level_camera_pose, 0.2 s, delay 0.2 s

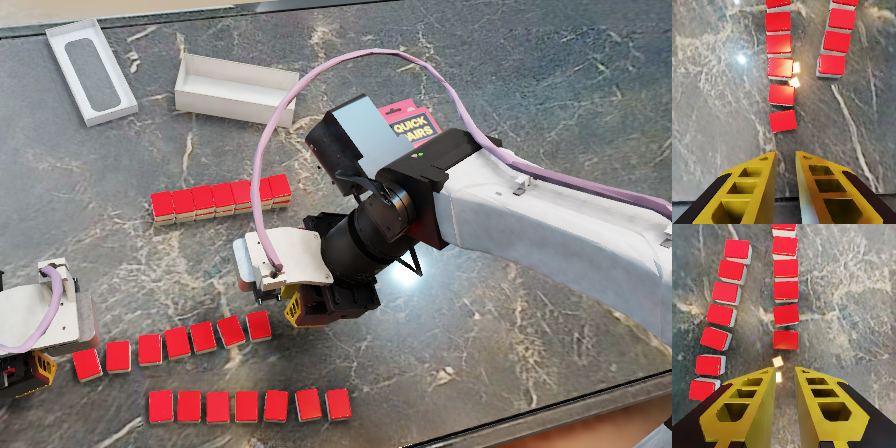R 60 629 249, -44 89 -14, -29 1 96, 15. L -167 629 180, 45 89 12, 26 -1 -96, 15. Camera 693, 14 87 47, 99 -16 0
R515657312456589486471501596015 L458657295545589512526499404015

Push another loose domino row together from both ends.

R515663312456589485471502596014 L458663295545589512527499404014
